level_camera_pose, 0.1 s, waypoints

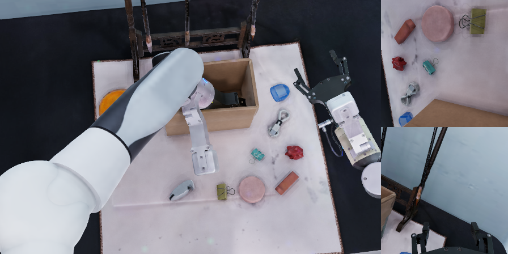R 254 853 445, -35 3 94, 86 -38 33, 69. L 81 952 394, 45 88 14, -88 46 -7, 27. Camera 999, 0 94 35, 100 0 0
R564713361465503594586462533069 L520738349545588514412546493027

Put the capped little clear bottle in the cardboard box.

L520738348545588514412546493039
